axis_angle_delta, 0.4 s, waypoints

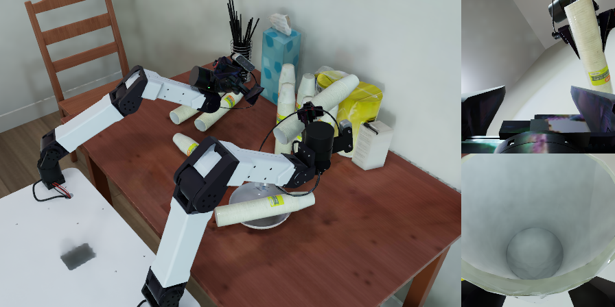R 529 -211 309, 66 75 5, -20 11 97, 49. L 488 -27 331, -5 -87 48, 58 -42 -70, 85. Camera -237 -854 988, 48 60 -64, 78 -62 0

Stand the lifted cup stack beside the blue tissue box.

right position: -7.5 8.8 -0.1; rotation: -0.03 -0.98 0.17 22.2; gripper: 2.8
left position: 0.1 0.0 -0.1; rotation: 0.10 0.99 0.07 0.3; gripper: 8.6
